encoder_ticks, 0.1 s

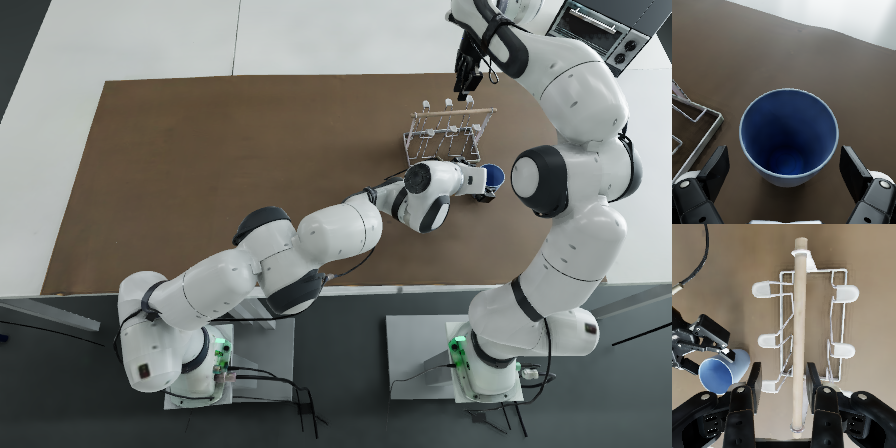R joints -13 25 22 -70 -3 81 -84, 612 -338 251, -26 6 -96, 96 7 -25, 39. L joints -75 55 10 -67 -34 174 25, 434 -422 90, 35 -70 -62, -89 -46 1, 87. Camera -149 -3 1074, 41 1 -91, -1 -100 -1
1902,2335,2296,1248,2010,2966,1096,39,1190,2677,2161,1285,1657,4026,2330,87

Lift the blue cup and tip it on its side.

1888,2276,2297,1164,2014,3019,1086,38,1187,2735,2177,1361,1667,4021,2309,87
